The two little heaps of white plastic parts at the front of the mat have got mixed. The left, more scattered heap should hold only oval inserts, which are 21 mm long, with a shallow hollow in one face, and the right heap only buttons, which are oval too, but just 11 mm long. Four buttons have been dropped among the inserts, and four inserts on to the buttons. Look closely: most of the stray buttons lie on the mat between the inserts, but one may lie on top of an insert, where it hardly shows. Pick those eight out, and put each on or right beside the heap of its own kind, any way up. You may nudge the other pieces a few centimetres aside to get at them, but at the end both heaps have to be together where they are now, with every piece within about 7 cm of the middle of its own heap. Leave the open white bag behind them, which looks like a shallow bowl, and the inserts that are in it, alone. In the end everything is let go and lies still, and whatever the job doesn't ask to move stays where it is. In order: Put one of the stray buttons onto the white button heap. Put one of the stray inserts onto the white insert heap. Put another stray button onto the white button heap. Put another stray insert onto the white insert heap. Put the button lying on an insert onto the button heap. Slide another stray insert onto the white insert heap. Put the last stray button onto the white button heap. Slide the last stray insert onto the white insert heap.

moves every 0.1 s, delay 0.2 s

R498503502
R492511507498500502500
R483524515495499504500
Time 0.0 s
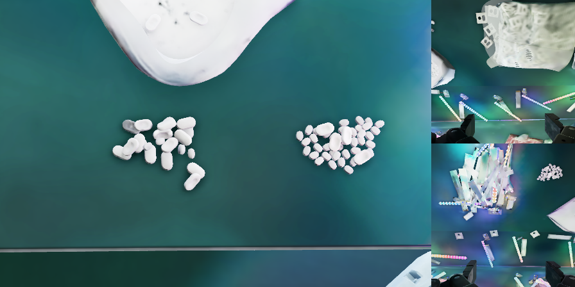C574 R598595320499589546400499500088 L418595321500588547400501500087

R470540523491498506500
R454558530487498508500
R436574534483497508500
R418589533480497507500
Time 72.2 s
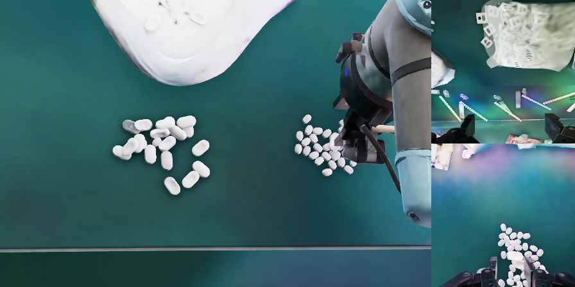C574 R551691309500600500497500400038 L418595321500588547400501500087

R504502497
R504502497
R504502498
R504501498
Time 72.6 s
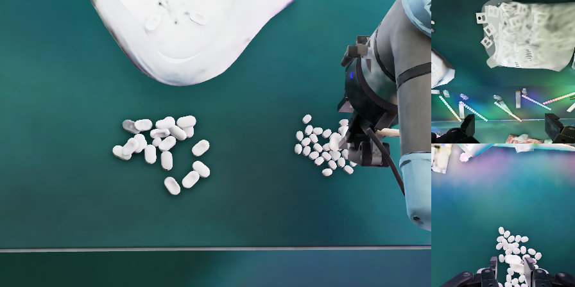C574 R552691308500600499497499400038 L418595321500588547400501500087

R504501498
R504501498
R503502498
R503503498
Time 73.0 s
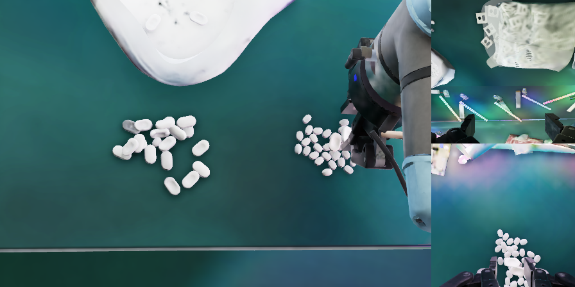C574 R553691307500600499497499400038 L418595321500588547400501500087

R503503498
R502503498
R502502499
R501502499
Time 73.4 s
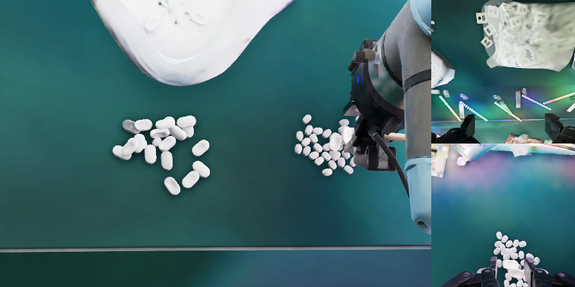C574 R554691307500600499497499400038 L418595321500588547400501500087

hold
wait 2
R500502499500500500490
R500503499500500500490
R500503499501500500490
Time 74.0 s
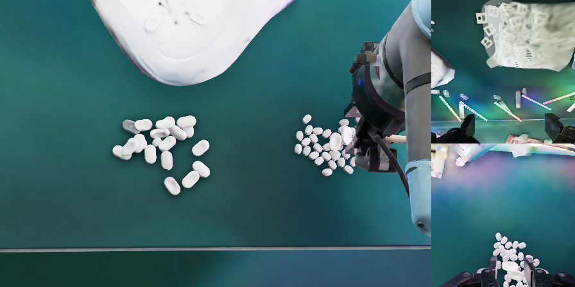C574 R554692307500600500497500400038 L418595321500588547400501500087

R500503499
R500503499
R500503500
R500503500
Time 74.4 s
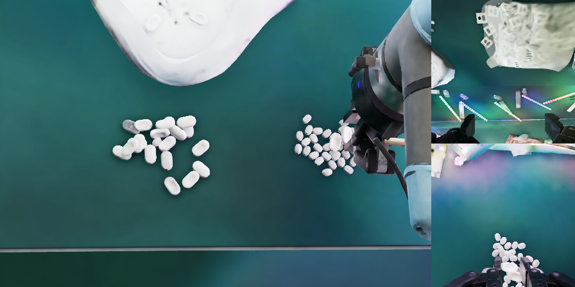C574 R554692306500600500497500400028 L418595321500588547400501500087

R500503500
R500503500
R500503500
R500502500
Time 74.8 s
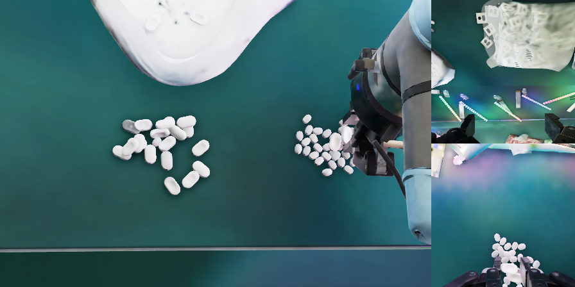C574 R554693306500600501497501400028 L418595321500588547400501500087

R500502500
hold
R500502500
hold
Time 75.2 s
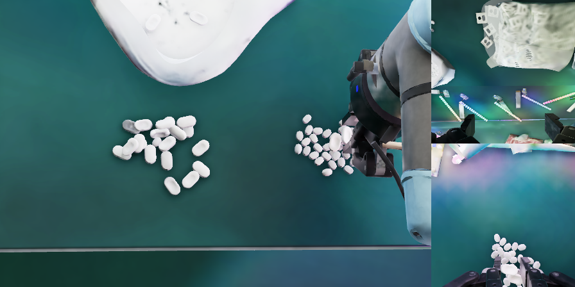C574 R554694306500600501497501400028 L418595321500588547400501500087

R500501500500500500472
R500501500500500500472
R500500501500500500472
hold
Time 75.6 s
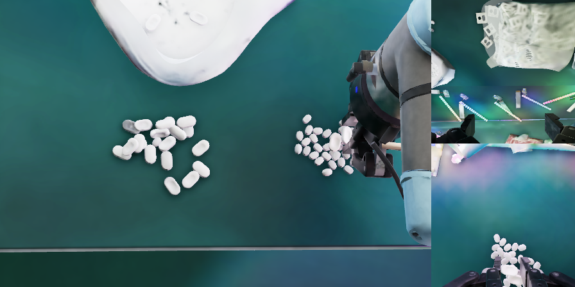C574 R554694306500600501497501400028 L418595321500588547400501500087

R500500500500500500480
R500499501500500500481
R500499501500500500481
R500495501
R500491500
R497489500500502500490
R495489499500505500490
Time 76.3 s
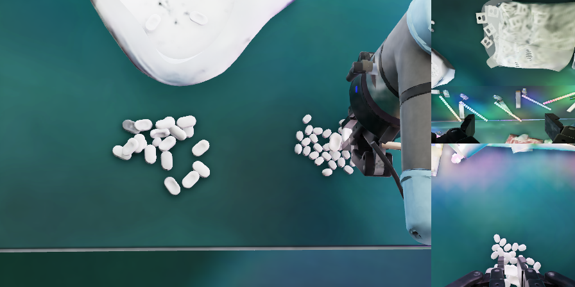C574 R554694306500600500497500400020 L418595321500588547400501500087

R489491497500509500490
R484494496500512500490
R480497495500514500490
R478498495500515500490
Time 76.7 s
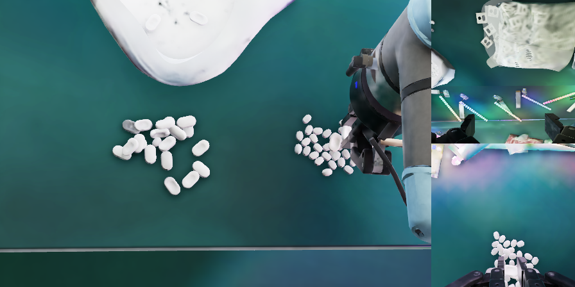C574 R553692306500600500493500400020 L418595321500588547400501500087

R482499496500512500490
R482500495500512500490
R481500495500513500490
R479500495500514500490
